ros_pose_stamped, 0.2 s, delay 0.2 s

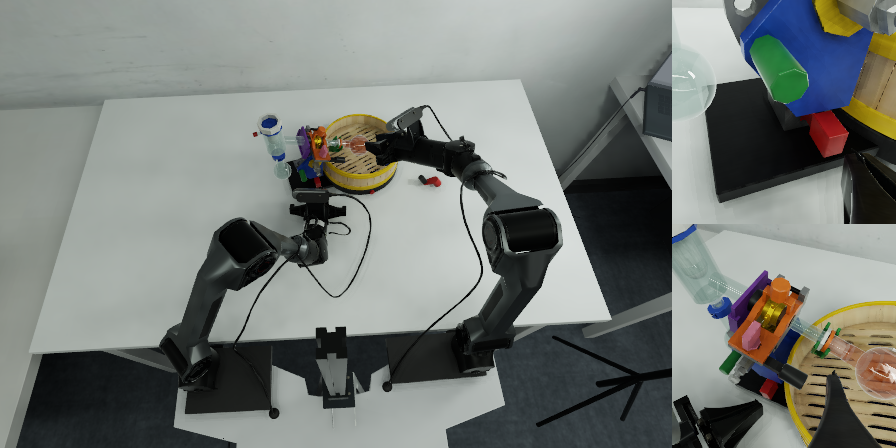R 454 -123 186, 58 68 -45, 67 -71 -21, 35. L 417 17 35, 94 -12 -33, -12 -99 2, 0. Camera -144 -4 924, 46 -1 -89, -6 -100 -1
right_pose: {position: {x: 0.4538, y: -0.1229, z: 0.1861}, orientation: {x: -0.809, y: -0.260, z: -0.449, w: 0.275}}
right_gripper: {position: 0.0350}
left_pose: {position: {x: 0.4168, y: 0.0172, z: 0.0346}, orientation: {x: 0.815, y: -0.042, z: 0.576, w: 0.043}}
left_gripper: {position: 0.0000}

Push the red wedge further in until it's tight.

right_pose: {position: {x: 0.4539, y: -0.1231, z: 0.1861}, orientation: {x: -0.810, y: -0.260, z: -0.449, w: 0.274}}
right_gripper: {position: 0.0352}
left_pose: {position: {x: 0.4323, y: 0.0229, z: 0.0350}, orientation: {x: 0.814, y: -0.043, z: 0.577, w: 0.039}}
